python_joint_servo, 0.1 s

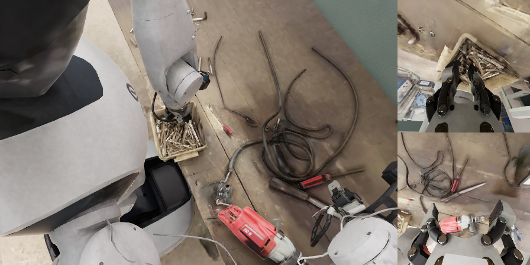R joints -46 -18 72 -114 -15 15 80, 460 -348 220, 55 14 -82, 26 -97 1, 120. L joints -49 -96 51 -124 -145 25 13, 219 65 47, -3 5 -100, 41 -91 -5, 16. Camera 145 -233 775, 14 30 -94, 91 -42 0
right.servo_j([-0.807, -0.318, 1.252, -1.990, -0.266, 0.254, 1.391])
right.gripper.move(0.120)
left.servo_j([-0.860, -1.672, 0.886, -2.167, -2.536, 0.430, 0.225])
left.gripper.move(0.016)

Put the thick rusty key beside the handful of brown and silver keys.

left.servo_j([-0.846, -1.680, 0.894, -2.162, -2.531, 0.419, 0.230])
